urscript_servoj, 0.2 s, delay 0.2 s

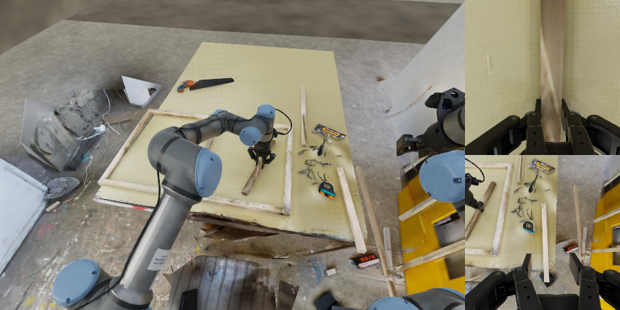R joints -72 -54 -111 -78 83 16, 372 -455 426, 46 1 -89, 0 -100 -2, 53. L joints -115 -146 -56 -71 89 -7, 667 -65 -11, -6 0 -100, -31 -95 2, 25. Camera -177 -31 935, 68 8 -72, 12 -99 0
servoj([-1.2592, -0.9492, -1.9440, -1.3545, 1.4454, 0.2709]) # right
rq_move(102) # right
servoj([-2.0022, -2.5562, -0.9727, -1.2379, 1.5448, -0.1301]) # left
rq_move(183) # left

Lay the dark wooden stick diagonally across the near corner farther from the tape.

rq_move(104) # right
servoj([-2.0020, -2.5452, -0.9637, -1.2591, 1.5448, -0.1300]) # left
rq_move(255) # left
